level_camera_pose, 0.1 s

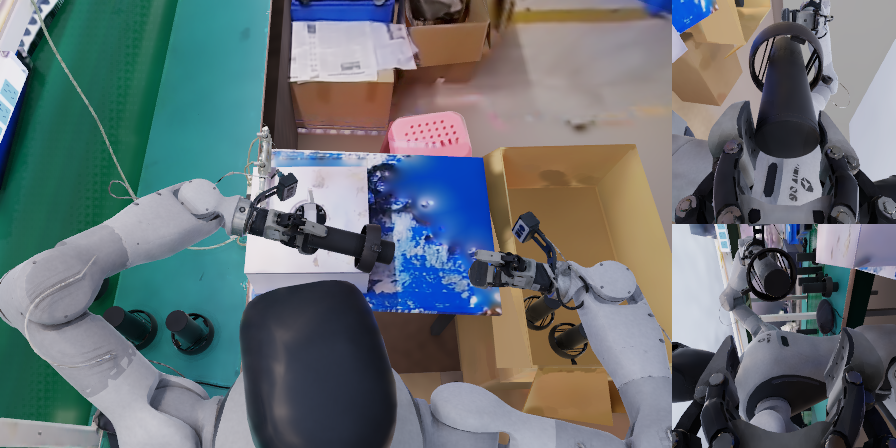R 268 876 343, -96 8 25, 7 100 -4, 81. L -41 842 390, 96 21 -17, 21 -98 -3, 52. Camera 1181, -1 90 44, 100 1 0
R567719336404508525507600496081 L490710347596521483521402497052

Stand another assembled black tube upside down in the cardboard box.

R554715337402497520497600500082 L502713347598507480507400500031
